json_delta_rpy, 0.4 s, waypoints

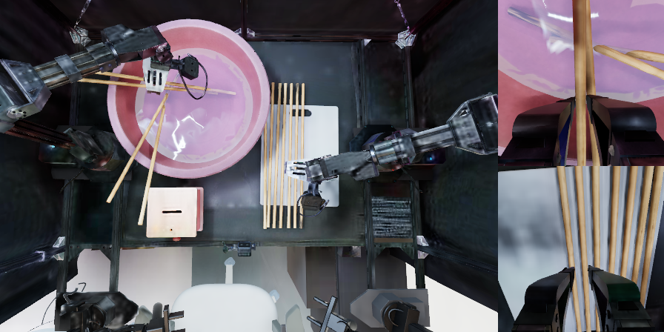R -63 -187 70, 3 6 -100, 10 99 6, 15. L 212 282 127, -2 35 -94, -100 2 2, 8. Camera -123 -1 862, 9 -2 -100, 0 -100 2

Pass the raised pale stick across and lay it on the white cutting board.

{"right": {"position": {"x": 9.7, "y": 81.8, "z": 105.3}, "rotation": {"roll": 21.0, "pitch": -5.2, "yaw": -15.9}, "grip": 0.22}, "left": {"position": {"x": -17.3, "y": -80.6, "z": 111.2}, "rotation": {"roll": -17.0, "pitch": 3.2, "yaw": 4.0}, "grip": 0.00}}
